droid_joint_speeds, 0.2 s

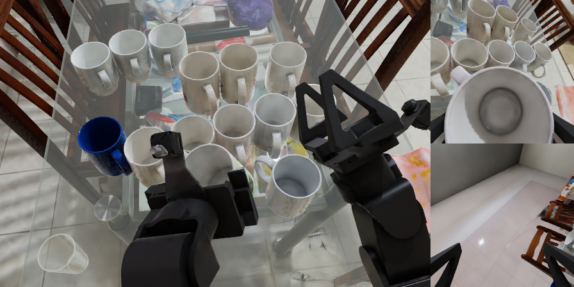R joints -27 7 19 -70 -95 30 13, 581 -79 297, 71 50 50, 58 0 -81, 100. L joints 21 0 -28 98 18 37 -56, 517 44 179, 78 -23 -58, 0 -93 37, 82. Camera 333 31 578, 52 2 -85, 1 -100 -2

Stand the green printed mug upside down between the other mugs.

[0.00, 0.00, 0.00, -0.02, 0.00, -0.03, 0.00, 0.00, 0.26, 0.09, -0.63, -0.45, -0.93, 0.75, -0.61, 0.59]
